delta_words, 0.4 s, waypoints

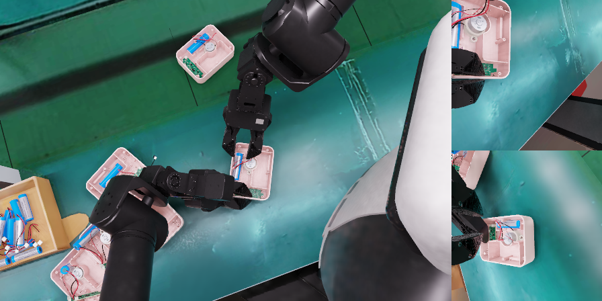R 33 830 146, -7 89 -45, 99 0 -17, 25. L 51 909 56, 72 69 -9, -12 0 -99, 3. Camera 943, 0 98 18, 100 0 0

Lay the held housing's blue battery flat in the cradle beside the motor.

R right 1 away 1 tipaway 0 close 1 L left 10 up 17 away 1 ccw 3 close 3
